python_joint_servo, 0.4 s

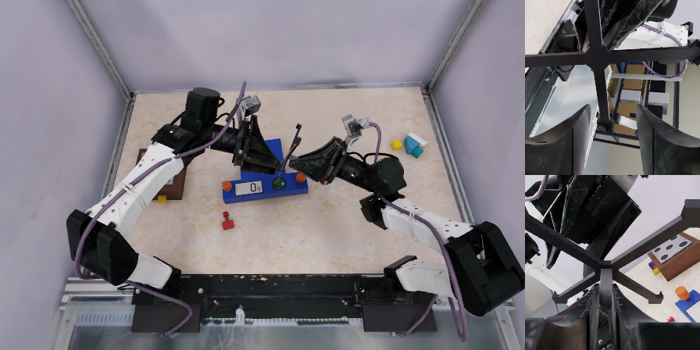R joints 27 69 28 64 -42 54, 237 -39 310, 32 90 28, 78 -8 -62, 10. L joints -27 82 77 -30 65 -46, 215 16 335, -11 -96 -25, -20 -22 95, 43. Camera -169 10 967, 49 4 -87, 0 -100 -4
right.servo_j([0.468, 1.212, 0.484, 1.123, -0.726, 0.950])
right.gripper.move(0.010)
left.servo_j([-0.476, 1.430, 1.340, -0.532, 1.134, -0.804])
left.gripper.move(0.043)

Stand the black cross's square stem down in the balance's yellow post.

right.gripper.move(0.000)
left.servo_j([-0.530, 1.450, 1.294, -0.424, 1.063, -0.888])
left.gripper.move(0.042)
